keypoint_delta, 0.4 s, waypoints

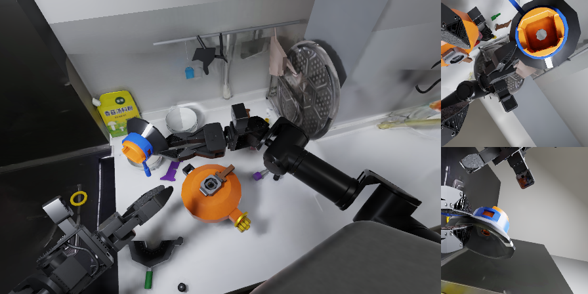R -151 528 350, -98 -1 -22, -22 -17 96, 13. L -122 521 244, 69 0 73, 43 -80 -41, 80. Camera 766, 0 83 56, 100 0 0

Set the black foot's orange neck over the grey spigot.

R500500500497498512503503487 L486537490544570425540546442
